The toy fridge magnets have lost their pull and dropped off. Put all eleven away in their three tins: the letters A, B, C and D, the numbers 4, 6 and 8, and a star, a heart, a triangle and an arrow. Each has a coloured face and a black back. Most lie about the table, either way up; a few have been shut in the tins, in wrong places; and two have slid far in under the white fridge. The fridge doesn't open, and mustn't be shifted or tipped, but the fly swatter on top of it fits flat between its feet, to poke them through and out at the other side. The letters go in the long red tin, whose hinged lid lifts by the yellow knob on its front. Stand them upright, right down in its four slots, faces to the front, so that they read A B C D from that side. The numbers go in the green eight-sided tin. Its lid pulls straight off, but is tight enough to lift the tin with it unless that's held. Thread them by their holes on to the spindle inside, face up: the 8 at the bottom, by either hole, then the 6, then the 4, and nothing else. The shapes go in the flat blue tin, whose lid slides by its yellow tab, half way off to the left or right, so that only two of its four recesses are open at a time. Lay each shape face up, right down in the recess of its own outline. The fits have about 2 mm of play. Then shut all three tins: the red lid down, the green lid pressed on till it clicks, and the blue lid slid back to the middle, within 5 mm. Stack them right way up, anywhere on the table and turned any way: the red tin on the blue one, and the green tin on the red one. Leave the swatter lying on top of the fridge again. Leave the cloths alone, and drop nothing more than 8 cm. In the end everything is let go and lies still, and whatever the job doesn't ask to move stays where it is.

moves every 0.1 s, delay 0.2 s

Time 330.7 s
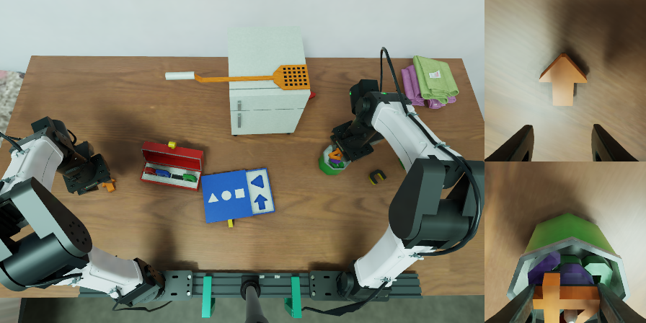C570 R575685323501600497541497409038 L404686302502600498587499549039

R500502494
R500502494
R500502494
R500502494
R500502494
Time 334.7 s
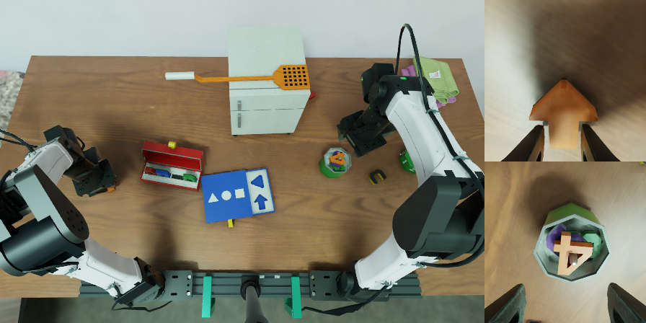C570 R578669322501600499540499409057 L404697303502600499588499548017

R561532474496493501500 L499488504501500501494
R561535473496492501500 L499478504501500501494
R550536476496493502500 L514470502500500501504
R540538478495494502500 L526462503501500502500
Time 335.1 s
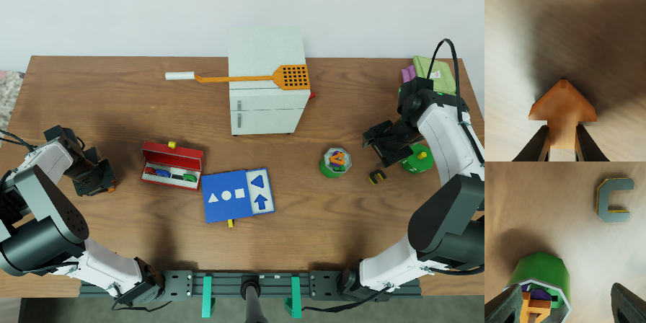C570 R602676316502600502540501408057 L405696301504600495588499548017

R520538484495495503500 L546458504503501503500
R505537487494497503500 L563462502503501503500
R496528489494497503500 L575472495501501501500
R494522490494498504500 L578480492499500500500
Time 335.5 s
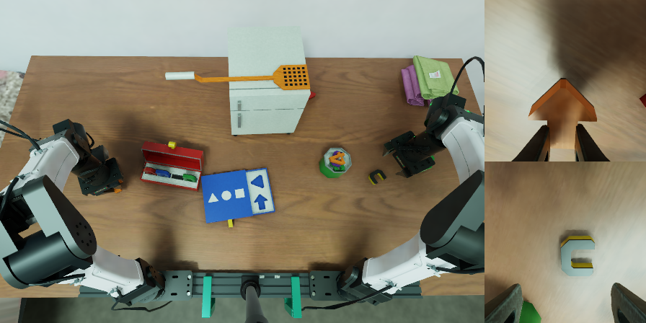C570 R611682314503600503542501409057 L418687300503600494590500543017

R495520490494499503500 L579484492499499500500
R495519490494499503500 L581486492499499499500
R495519490495499503500 L582487491499499499500
R495519490495499503500 L583488489499498498500
